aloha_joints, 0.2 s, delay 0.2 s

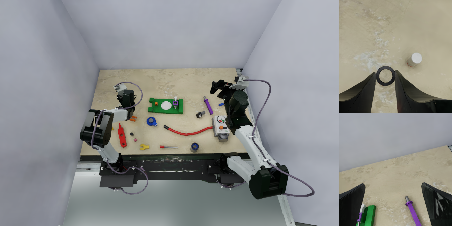R joints 10 55 41 14 10 16, 365 -268 308, 100 -2 -1, -2 -96 -28, 88. L joints -12 99 44 22 -33 -22, 427 298 72, 80 39 -46, 46 -89 3, 30. Camera -163 8 966, 48 0 -88, -1 -100 -1
[-0.208, 1.720, 0.764, 0.378, -0.580, -0.384, 0.34, 0.175, 0.965, 0.718, 0.247, 0.181, 0.276, 1.00]

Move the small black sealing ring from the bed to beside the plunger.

[-0.206, 1.812, 0.740, 0.446, -0.606, -0.418, 0.26, 0.175, 0.965, 0.718, 0.247, 0.181, 0.276, 1.00]
